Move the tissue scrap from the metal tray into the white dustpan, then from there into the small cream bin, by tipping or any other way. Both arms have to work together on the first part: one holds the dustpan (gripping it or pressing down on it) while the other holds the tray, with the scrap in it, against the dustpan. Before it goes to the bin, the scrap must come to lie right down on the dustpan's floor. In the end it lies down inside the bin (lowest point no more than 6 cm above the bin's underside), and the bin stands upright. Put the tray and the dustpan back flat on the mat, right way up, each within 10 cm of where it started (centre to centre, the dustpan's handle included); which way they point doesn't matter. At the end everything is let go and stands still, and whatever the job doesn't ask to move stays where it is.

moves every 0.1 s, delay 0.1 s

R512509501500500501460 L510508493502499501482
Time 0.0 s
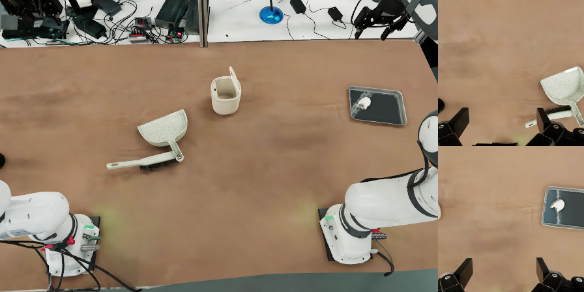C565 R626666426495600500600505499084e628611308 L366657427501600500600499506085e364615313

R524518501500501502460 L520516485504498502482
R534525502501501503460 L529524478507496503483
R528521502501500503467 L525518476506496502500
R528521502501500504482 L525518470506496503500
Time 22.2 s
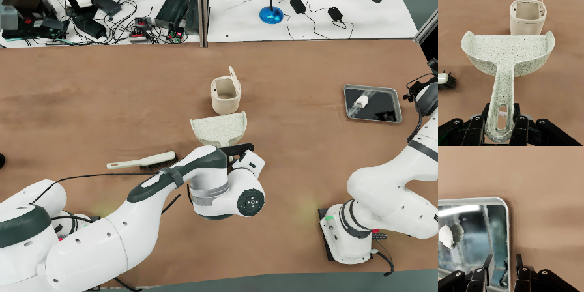C565 R727767439457590505590543491033e677666357 L512726341490576564598498518028e415637253

hold
R498500499
R498500499
R499500499
R499500498
R499500498
R499500498
R499500498
R499500498
R499500498
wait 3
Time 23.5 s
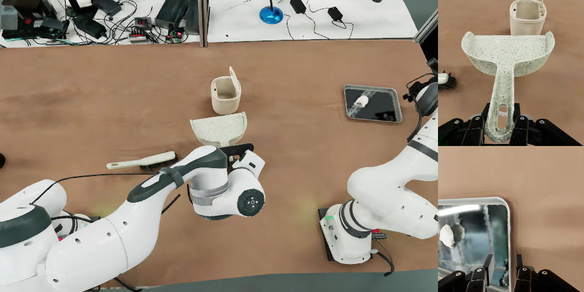C565 R726767439457590505590543492033e677666357 L512726341490576564598498518028e415637253

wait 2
R499501500
R497503500
R496505501
R495507502
R494508503
R495507503
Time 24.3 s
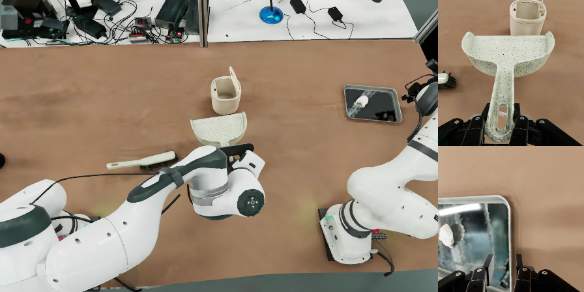C565 R725769439456590504590544491033e676665357 L512726341490576564598498518028e415637253

R495507503
R495507503
R495507503
R494508503
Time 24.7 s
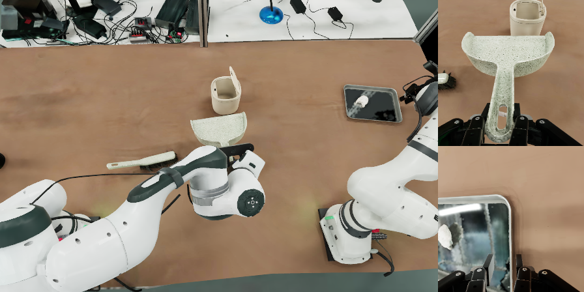C565 R724771439456590504589544491033e676665357 L512726341490576564598498518028e415637253

R494508503
R495508503
R495508503
R495508503
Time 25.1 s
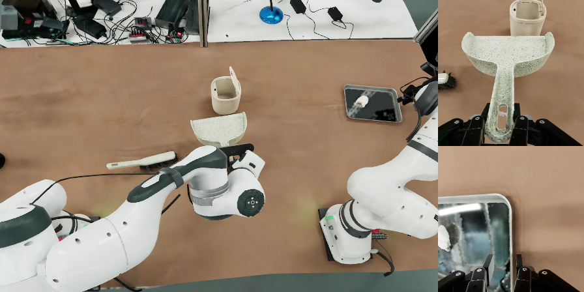C565 R723773439456590504589544491033e676665357 L512726341490576564598498518028e415637253

R496508504
R496508504
R496509504
R496509504
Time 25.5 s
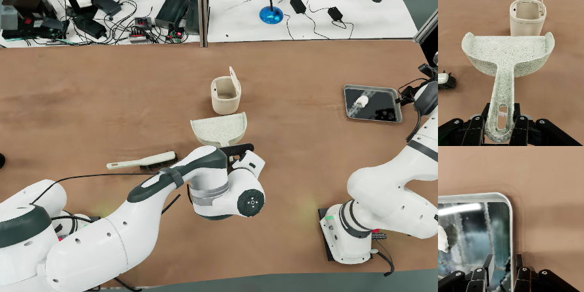C565 R722775439456590504589544491033e675665358 L512726341490576564598498518028e415637253

R496509504
R496509505
R496510505
R497510505
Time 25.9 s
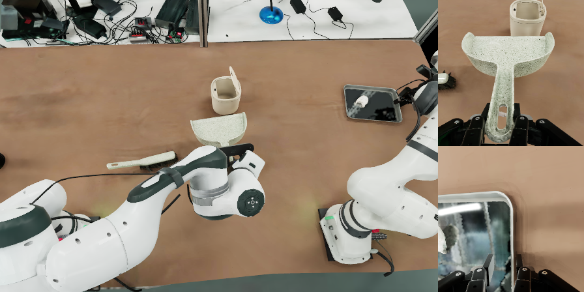C565 R720777439456590504589544491033e675665358 L512726341490576564598498518028e415637253

R497511505
R497511505
R497511505
R498512505
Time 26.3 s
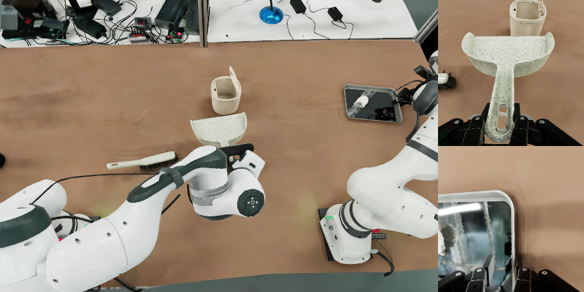C565 R719779439456590504589544491033e675665358 L512726341490576564598498518028e415637253

R498512505
R498513506
R500500500500500500500
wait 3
R503501500 L511503496501503500490
R506501499 L522507491501505500490
R508501499 L536510485502508500490
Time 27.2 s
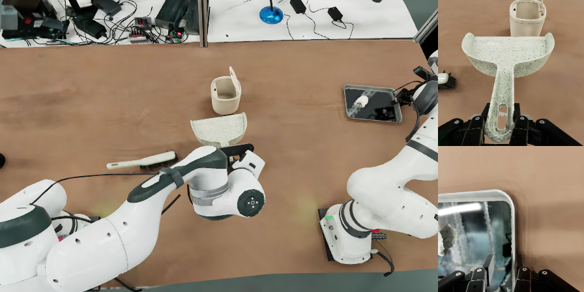C565 R719779439456590504589544491033e675665358 L512726341490576564598498517028e415637252

R510501499 L547512483502510500490
R510502500500501500500 L552513484503510500490
R508503501500501500491 L554514486502511500490
R507503503500500500491 L554514487502511500490
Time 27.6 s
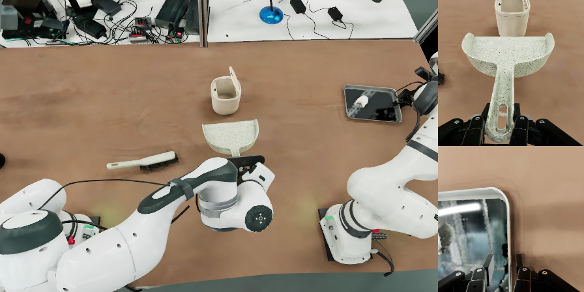C565 R720779438457590504590544491033e675665358 L522730334495575566599498510028e419641251

R505504504500500500492 L554514487501511500490
R504504504500500500492 L555513486500512501490
R504504504500500500492 L556512485500512501490
R504504504500500500492 L556512484499512501490
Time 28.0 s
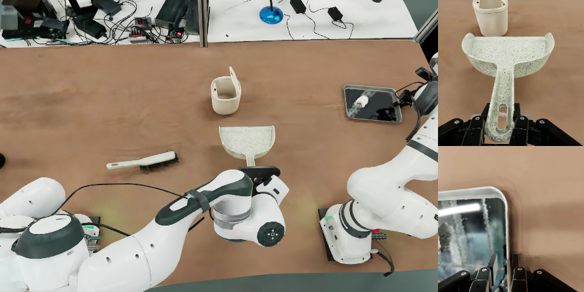C565 R721779437457590505590544491020e675665358 L535734330501572569600498501028e425649251

R504504504500500500483 L556512483499512501490
R504504504500500500483 L555512483499512501490e525537510
R504504504500500500484 L554512482499511501490e525538511
R504503503500500500494 L551518483498510501490
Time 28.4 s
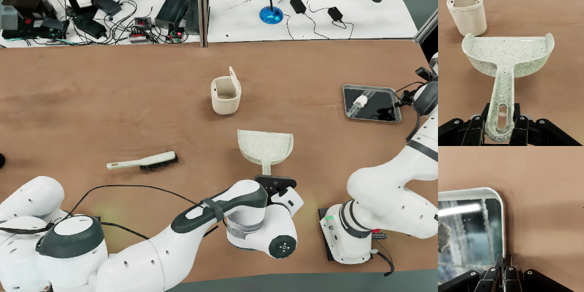C565 R721779438457590505590544491006e675666358 L548738325508570571600499490028e431658252

R503503502500500500493 L549525483498510501490
R502503501500500499493 L545528485497509502490
R501503501 L535534490496507501490
R501503500 L527536494496505501490
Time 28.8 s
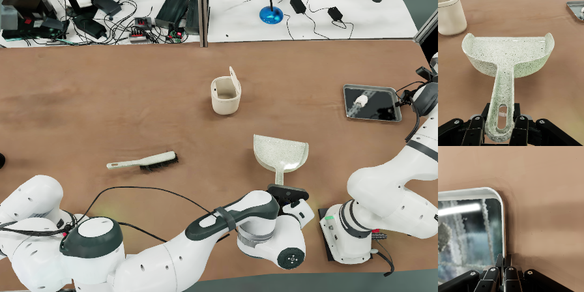C565 R722779438456590504589544491006e676667358 L559746320513568572598500482028e436668254

R501503500 L520533496495503501490
R501503500 L517526497495503500490
R501503500 L516519497495502499490
R501503500 L514514497494501498490
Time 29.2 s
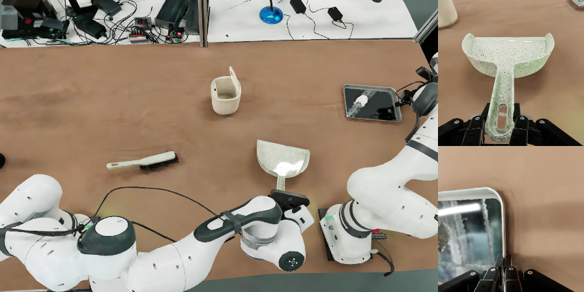C565 R722779438456590504589544491006e676667358 L562758319513568572598502479028e439677256

R501503500 L514510497494501498490
R501503500 L513508498494501497490
R501503500 L513507498494501497490
R501503500 L513504498494500497490
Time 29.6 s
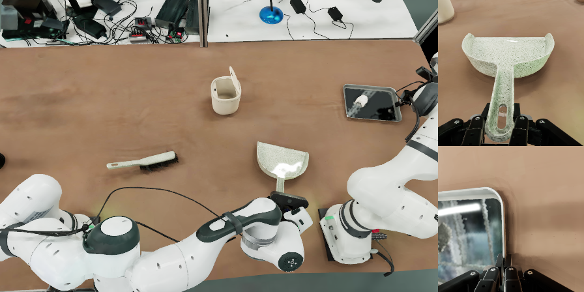C565 R722779438456590504589544491006e676667358 L562762319513568572598504479028e440680257

R501503500 L512504497494500497490
R501503500 L513504497494500497490
R501503500 L512505497494500497490
R501503500 L512504498494500497490
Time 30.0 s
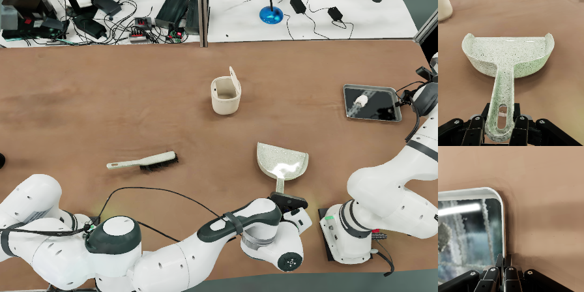C565 R722779438456590504589544491006e676667358 L563765319513568572598504478028e441682257

R501503500 L511502498494500497490
R501503500 L511501498494500497490
R501503500 L511500497493500497490
R501503500 L511500497493500497490
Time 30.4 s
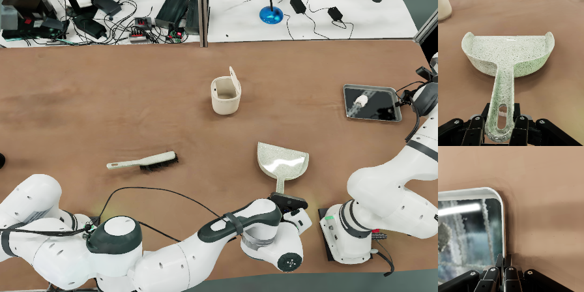C565 R722779438456590504589544491006e676667358 L563765319513568572597504478028e441683258

R501503500 L511500497493500497490
R501503500 L509500498495500497490
R501503500 L506499499496500498490
R501503500 L503499498
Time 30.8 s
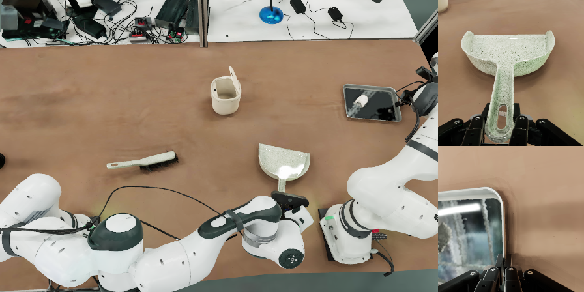C565 R722779438456590504589544491006e676667358 L565766319515571569598500479028e442683259

R501503500 L502499498
R501503500 L501499498
R501503500
R501503500
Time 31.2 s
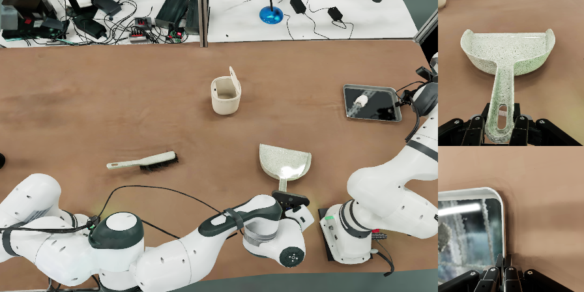C565 R722779438456590504589544491006e676667358 L566766319515572568598499479028e442683260

R501503500
R501503500
R501500500
R501497500
R501493500
R501489500
R501485500
R501482500
R500482500
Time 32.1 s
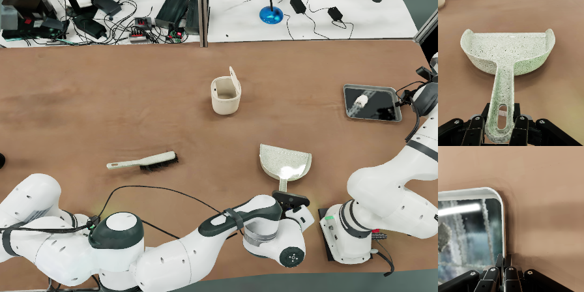C565 R722779439457590505590544491006e676667358 L566766318516572568598499479028e442683260

R499482499
R497483498
R497484498
R496484498
R496484498
R496485497
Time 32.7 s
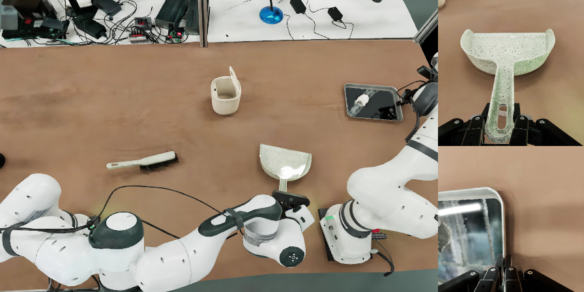C565 R723778439457590505590543492006e676667358 L566766319515572568598499479028e442683260

R495488496
R494493494
R494498494
R496502494
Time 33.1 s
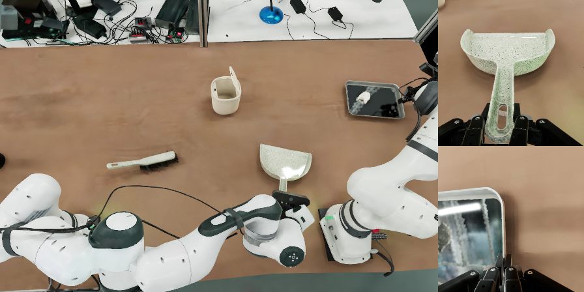C565 R723774440457590506590543492006e675665358 L566765319516572568598499479028e442683260

R498503496
R501502497
R502501499
R502500500
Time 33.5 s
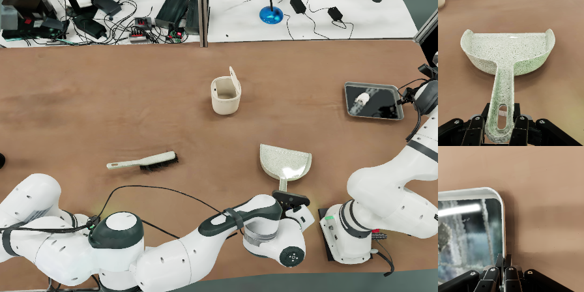C565 R721775438457590504590544491006e675664357 L566765319516572568598499479028e442683260

R502499501
R502499501
R502500501
hold
hold
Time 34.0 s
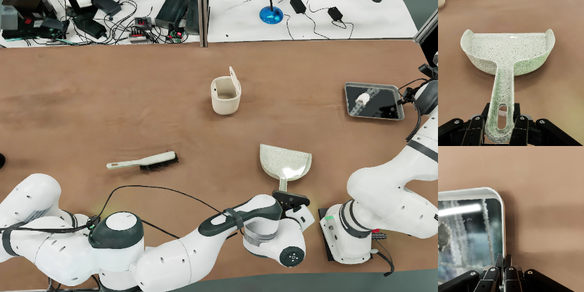C565 R722774438457590504590543491006e674663357 L566765319516572568598499479028e442683260

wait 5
R499488502
R498476502
R485469505499495499493
R472466507499491498493
R460468508498488497493
R451475508498486497493
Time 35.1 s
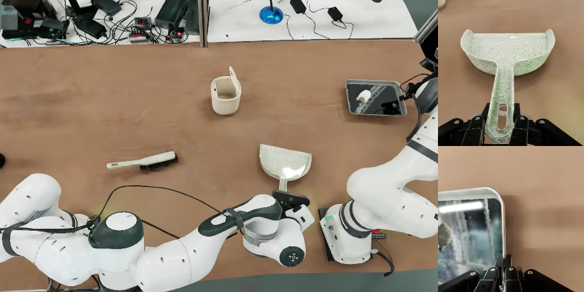C565 R720767441459591503591541495006e672660357 L566765319515572568598499479028e442683260

R447482506498485497493
R447486504499484497493
R449489504500484497493
R451489505500484496493
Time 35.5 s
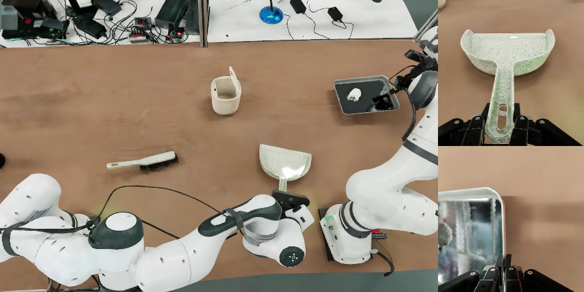C565 R705761444464593494593537507006e664653359 L565765319515572568598499479028e442683260

R453489505501483496493
R453488505501483496493
R453488506501482496493
R454488506501482496493
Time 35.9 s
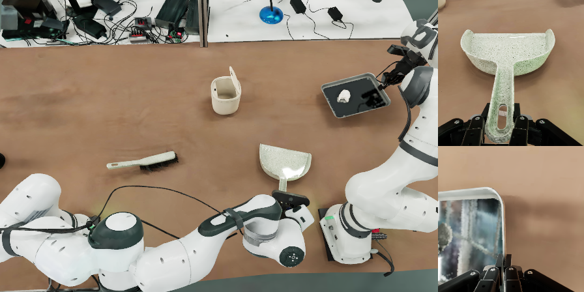C565 R690758447470595488592532521006e656648360 L565765319515572568598499479028e442682260

R454489506501482496493
R454489506501483496493
R455489506500483497493
R454489503500482496493
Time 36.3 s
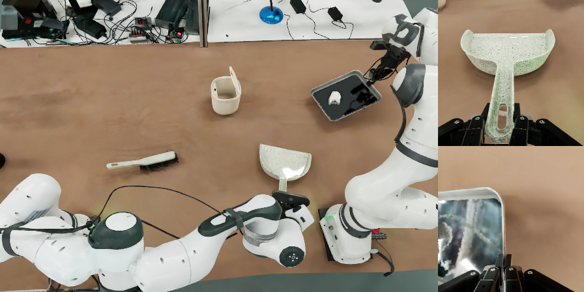C565 R674754451478596483589527538006e647644360 L565765319515572568598499479028e442682260

R454489500500481496493
R456489497500482496493
R456489490500481497493
R458489483500481497493
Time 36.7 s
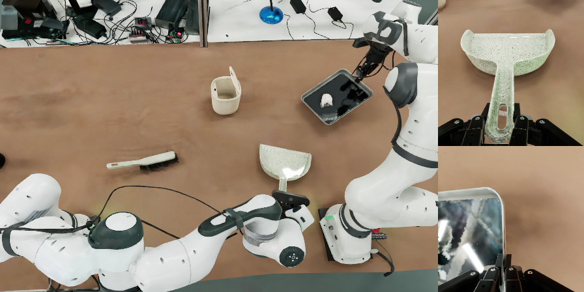C565 R662752452486597479584523550006e641641359 L565765319515572568598499479028e442682260

R461489479500482497493
R462489473500482496493
R462489469500482496493
R462490466500481496493
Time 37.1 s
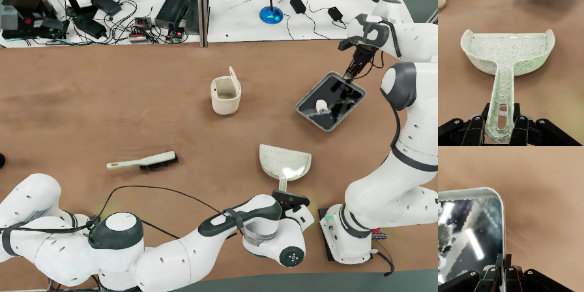C565 R650749448495597476575519563006e635636356 L565765319515572568598499479028e442682260

R462490464500481497493
R462490464500481497493
R463490464500481497493
R463490465500481496493
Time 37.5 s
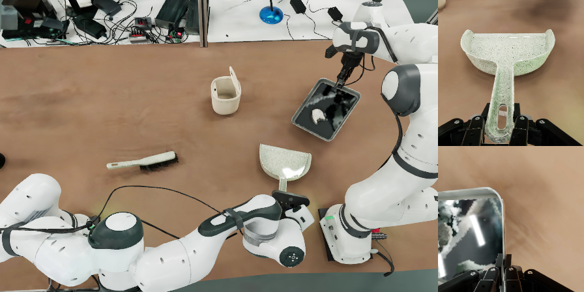C565 R638747439504597475564516575006e629629349 L565765319515572568598499479028e442682260

R463490465500481496493
R463490466500481496493
R463490466500481497493
R464491466500482496493
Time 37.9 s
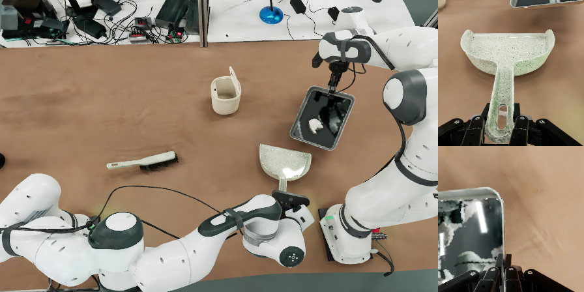C565 R627744430514596476551514585006e625623341 L565765319515572568598499479028e442682260

R465492467500482496493
R469502471500484497493
R475509475500487497493
R481514480500490498493
